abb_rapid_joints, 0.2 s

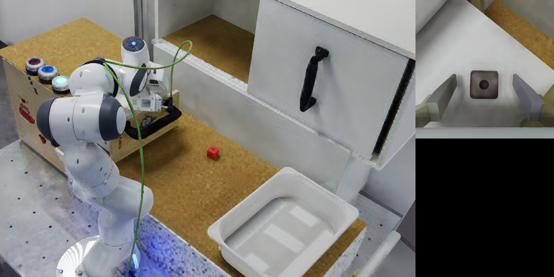R joints 19 -25 17 -146 15 144 33, 391 299 151, 31 26 -92, 64 -77 0, 79. Camera -631 -868 1279, 59 48 -65, 67 -74 5
MoveAbsJ [19.3,-25.3,17.4,-146.4,14.6,144.0,33.0], vmax, fine, tool0;
g_MoveTo 79.0;

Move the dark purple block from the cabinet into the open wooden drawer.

MoveAbsJ [19.1,-26.9,16.9,-143.8,14.0,139.7,33.3], vmax, fine, tool0;
g_MoveTo 79.6;
